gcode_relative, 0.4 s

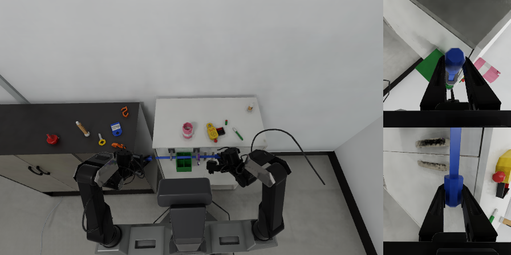R 330 -166 -16, 67 30 -68, 71 -1 70, 22. L 330 189 -12, 61 -50 -61, 70 -2 72, 22. Camera -81 -7 958, 52 -3 -86, -4 -100 1

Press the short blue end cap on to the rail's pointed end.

T1 G91 G1 X0.0 Y0.0 Z0.0 A0.0 B0.0 C0.0 S0.0
T2 G91 G1 X-0.2 Y-4.1 Z-0.5 A-0.6 B-0.1 C0.0 S0.0
